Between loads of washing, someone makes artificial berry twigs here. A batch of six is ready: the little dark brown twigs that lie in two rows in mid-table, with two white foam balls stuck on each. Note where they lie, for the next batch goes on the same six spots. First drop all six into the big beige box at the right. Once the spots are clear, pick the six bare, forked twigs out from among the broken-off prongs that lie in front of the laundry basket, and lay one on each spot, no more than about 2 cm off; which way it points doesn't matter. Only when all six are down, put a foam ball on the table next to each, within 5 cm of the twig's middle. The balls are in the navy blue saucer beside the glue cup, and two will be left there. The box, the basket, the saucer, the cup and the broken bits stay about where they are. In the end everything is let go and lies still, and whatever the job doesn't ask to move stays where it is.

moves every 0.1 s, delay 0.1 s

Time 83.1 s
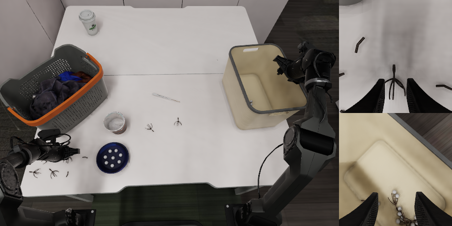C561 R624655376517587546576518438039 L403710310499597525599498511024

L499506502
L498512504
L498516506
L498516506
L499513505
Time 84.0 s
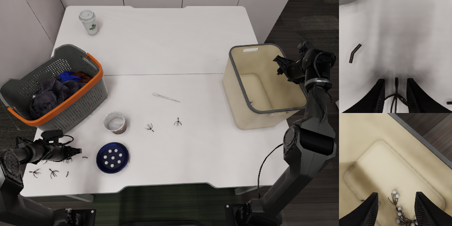C561 R624655376517587546576518438039 L402716312498597526599498512024

L501505499499500500495
L501505498499500500492
L503505496498501499492
L503505496498501499493
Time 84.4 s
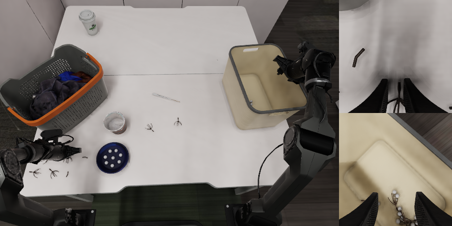C561 R624655376517587546576518438039 L401716313497596527599499513015

L504505495498501499494
L505505495498501499495
L506505495497501498495
L506505494497501498500
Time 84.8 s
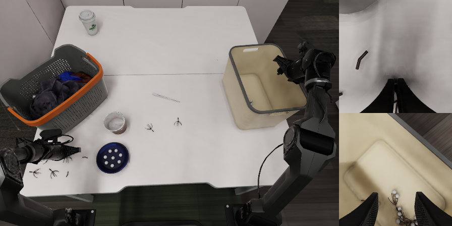C561 R624655376517587546576518438039 L400716313496596528599500513003

L507504494497501498500
L506497493497501498500
L506490491497502498500
L509482489498502498506
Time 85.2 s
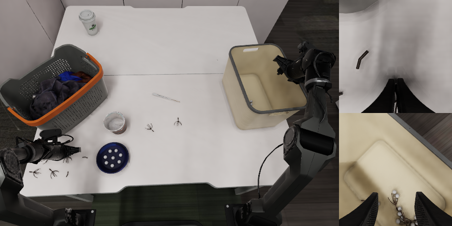C561 R624655376517587546576518438039 L400716313497596527599499514003

L510475490
L506480494
L503488497
L502493498
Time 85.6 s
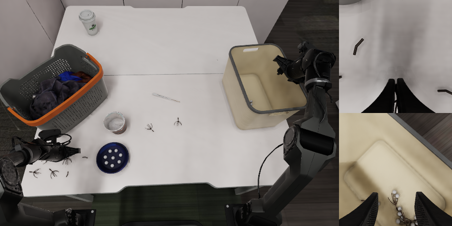C561 R624655376517587546576518438039 L403712310499597525599498513003

L502494499
L502495499
L502495499
L501496499
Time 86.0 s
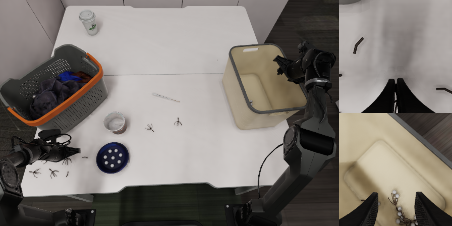C561 R624655376517587546576518438039 L403711310499597525599498513003

L501498500
hold
hold
hold
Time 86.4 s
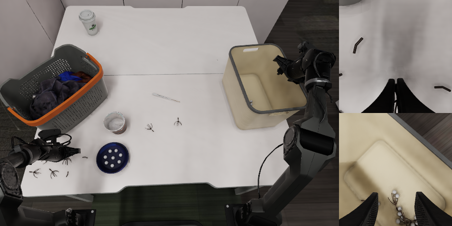C561 R624655376517587546576518438039 L403710310499597526599498512003

hold
L506498495500501501500
L512496490501503501500
L533490486502511501500
L550485486504519502500
L566481494506527501500
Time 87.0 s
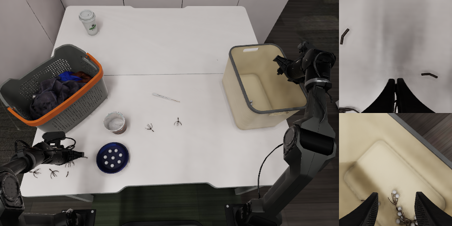C561 R624655376517587546576518438039 L411708306500596527600499504003

L573479500507531501500
L577480508507532500500
L578481512507531500500
L579481517507529499500
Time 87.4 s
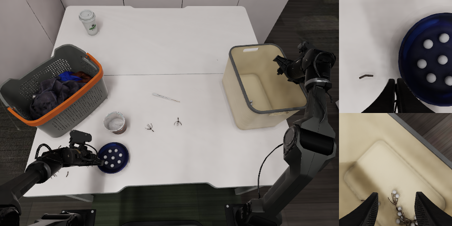C561 R624655376517587546576518438039 L435701306510594532595501468003

L579480522508526498500
L579484524508522498500
L579488525507520498500
L579490528506516497500
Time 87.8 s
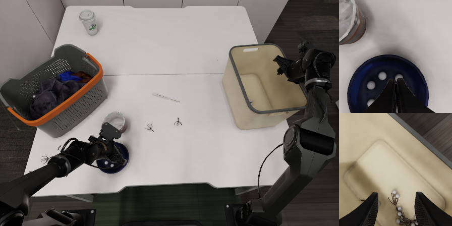C561 R624655376517587546576518438039 L461696312521591534580503441003

L580490531507514496500
L581491532507511495500
L581493532506510495500
L581496533506509494500
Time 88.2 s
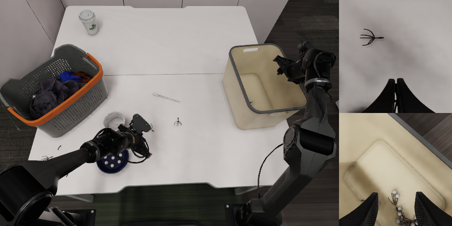C561 R624655376517587546576518438039 L488693321530588535569505428002

L580498533505508494500
L579502532504506495500
L578505532504505495500
L577509533503504495500
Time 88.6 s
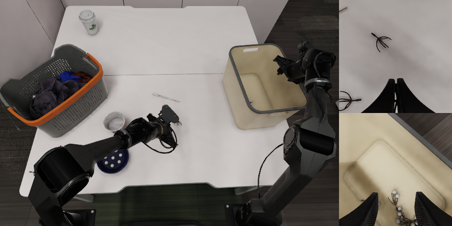C561 R624655376517587546576518438039 L514693332539584537563505422002

L576512533503504496500
L574519533502503496500
L572524532502503496500
L559531528502502497500
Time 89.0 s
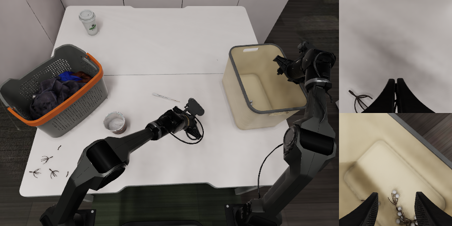C561 R624655376517587546576518438039 L540698343545581538559505419002

L546534523
L528529516
L516522511
L509514507
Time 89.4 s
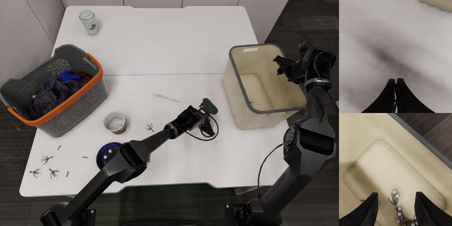C561 R624655376517587546576518438039 L555709350547580538558505419002

L507508506
L505505505
L504503503
L502502502
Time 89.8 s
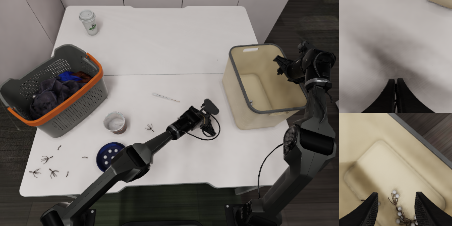C561 R624655376517587546576518438039 L557712351546580538558505419002

L502500502
L502499502501500498522
L502499502501500498522
L502499502501500498512
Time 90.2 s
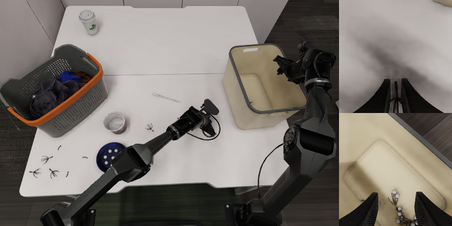C561 R624655376517587546576518438039 L556714351546581537558505419017

L503494503
L502494503
L502495502
L501497501
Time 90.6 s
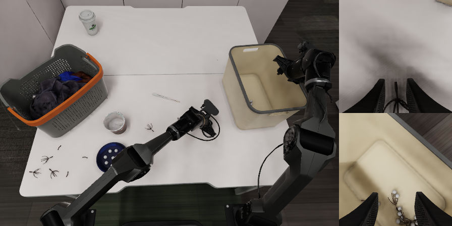C561 R624655376517587546576518438039 L557714352547580538558505419023

hold
hold
hold
hold
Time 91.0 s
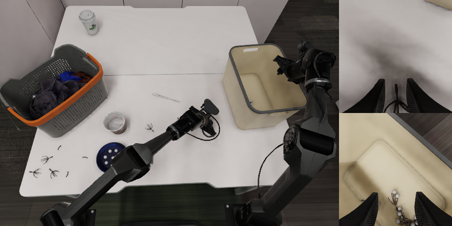C561 R624655376517587546576518438039 L557713352547579539558505419023

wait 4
L495493497
L491486494
L474476488499498501500
L459469483498496502500
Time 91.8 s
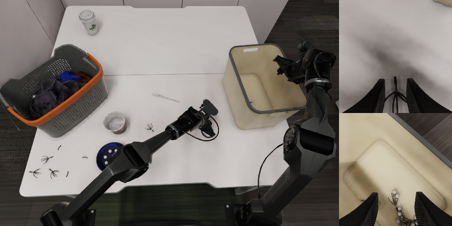C561 R624655376517587546576518438039 L555711349546580537558504419023

L442472478496494502500
L430478479495491503500
L422487479494489503500
L421493478492488504500
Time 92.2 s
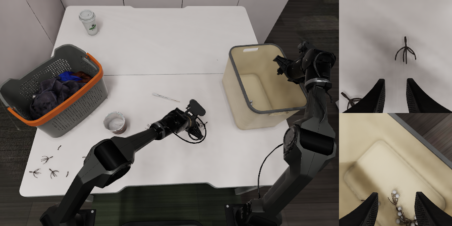C561 R624655376517587546576518438039 L535701341541584536563503422023

L421497477492487504500
L421498477491486504500
L421500476491485504500
L421502476490484505500
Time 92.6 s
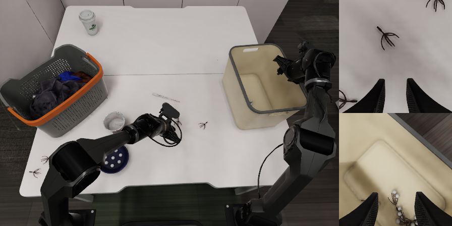C561 R624655376517587546576518438039 L508698333531589534574500433023

L420504476490482505500
L420506475489480505500
L418508473488479505500
L418510472487477505500
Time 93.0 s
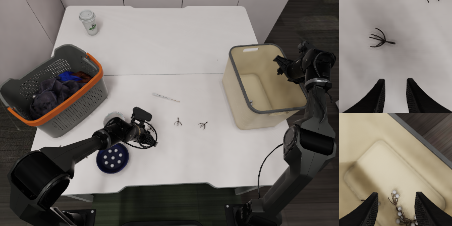C561 R624655376517587546576518438039 L482697326521593531587497450023

L417511471487475505500
L418511470486473505500
L418512470486470504500
L419512470486469503500
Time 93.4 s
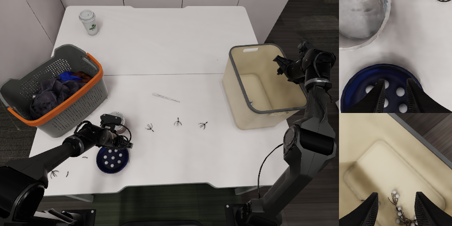C561 R624655376517587546576518438039 L455699318510597523598495479023

L419513469486466502500
L419514468487464501500
L420515467487461500500
L422515467487459499500
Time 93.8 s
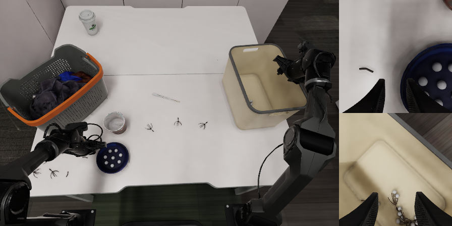C561 R624655376517587546576518438039 L428702309501599514598496520023

L423516467488459498500
L424518467488459497500
L433517470490465496500
L442515474492470496500
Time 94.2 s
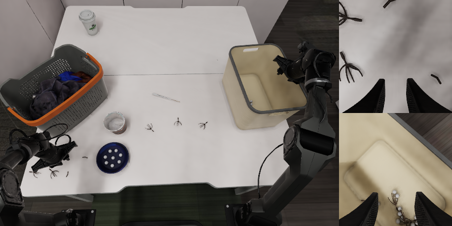C561 R624655376517587546576518438039 L401706301499600505576497564023

L460512481494480497500
L474509485495487497500
L488507490495494497500
L496505493496498498500
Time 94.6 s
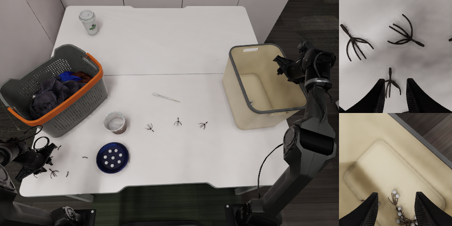C561 R624655376517587546576518438039 L387709296500600503559498581023

L501505494496500498500
L502505494496501498500
L502504495496501498500
L502504495496501498500
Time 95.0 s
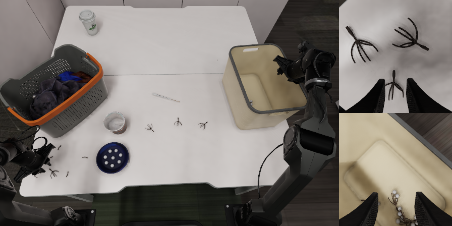C561 R624655376517587546576518438039 L386709296500600502558498582023

L502503495497500498500
L501502497
hold
hold
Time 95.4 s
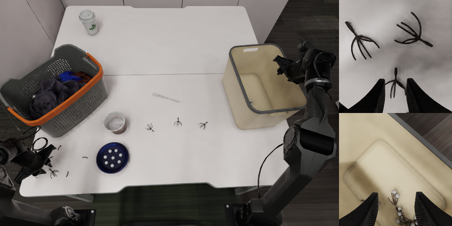C561 R624655376517587546576518438039 L387710295502600499558500582023

hold
hold
L500506500500501500500
L501513499500502500500
L500517499
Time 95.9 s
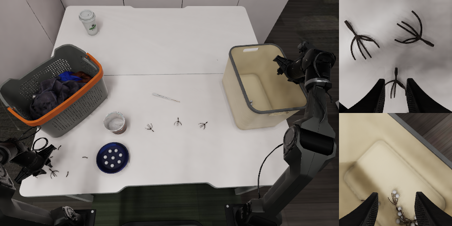C561 R624655376517587546576518438039 L387711294502600498558500582023

L500519500501503501500
L500516500
L500512500
L500508500
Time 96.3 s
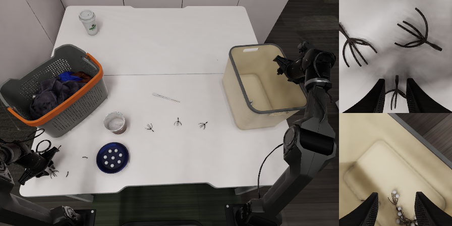C561 R624655376517587546576518438039 L387716294503600498559500581023

L500507500
L500506500501501501495
L500506500501501501495
L500506500501501501492
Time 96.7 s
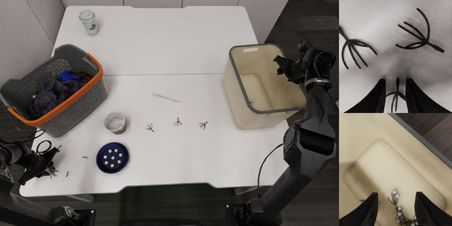C561 R624655376517587546576518438039 L387717294502600498559500581021

L501506501501501500492
L501506501501500500493
L502506502501501500494
L503506502501501500495
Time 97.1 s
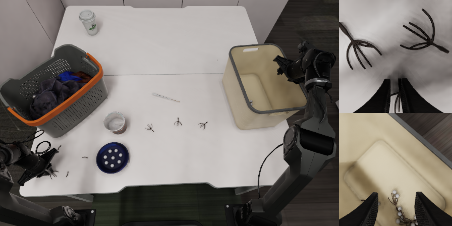C561 R624655376517587546576518438039 L386717293502600497559501581010

L503506503501501500495
L503506503
L504506502
L504498502
